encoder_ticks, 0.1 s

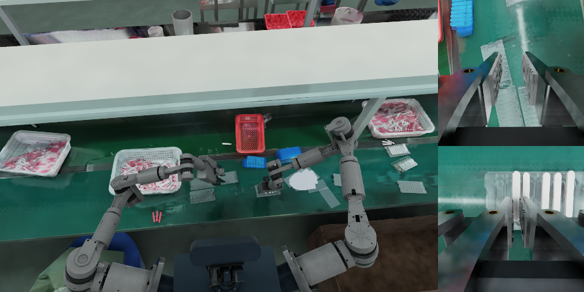R joints -9 64 -11 -103 55 61 102, 422 -244 31, 32 1 -95, 4 -100 1, 7. L joints 14 91 -39 -90 -60 84 10, 436 -30 175, 17 -42 -89, -96 13 -25, 21. Camera -144 17 1295, 56 -4 -83, -8 -100 -1
1941,2778,1923,875,2679,2744,3213,7,2206,3082,1606,1030,1365,3005,2157,21

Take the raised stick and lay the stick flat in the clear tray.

1941,2778,1923,875,2679,2744,3213,3,2262,3080,1528,1022,1463,3052,2046,22
